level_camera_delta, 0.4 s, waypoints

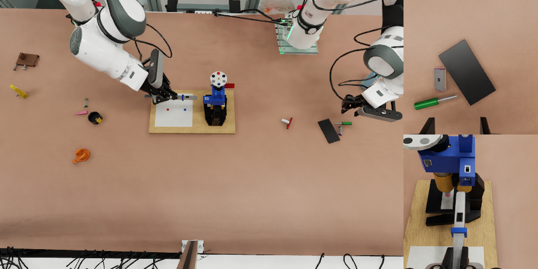R -104 721 396, 61 79 -2, -1 -2 -100, 12. L 602 803 368, -1 100 0, -97 -1 26, 50. Camera 936, 0 95 32, 100 0 0

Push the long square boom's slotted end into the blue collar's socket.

R510498493501500498488 L500500500500500500499
